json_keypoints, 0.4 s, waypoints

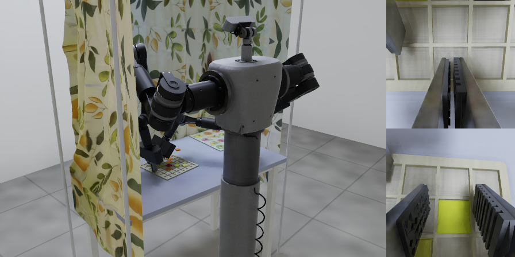R 485 153 24, 2 62 -78, 99 11 11, 34. L 424 181 21, 3 -24 -97, -99 -10 0, 3. Camera -1028 1153 875, 72 -61 -34, -65 -76 0
{"right": {"points": [483.1, 78.4, 117.4, 458.3, 150.3, 20.6, 512.2, 156.0, 26.4]}, "left": {"points": [420.4, 209.6, 136.9, 412.2, 179.4, 20.5, 435.2, 181.7, 20.6]}}

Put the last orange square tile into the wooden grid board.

{"right": {"points": [486.1, 66.1, 137.0, 462.0, 136.7, 39.1, 515.9, 140.8, 43.8]}, "left": {"points": [420.4, 209.5, 137.0, 413.1, 179.5, 20.5, 434.3, 181.7, 20.6]}}
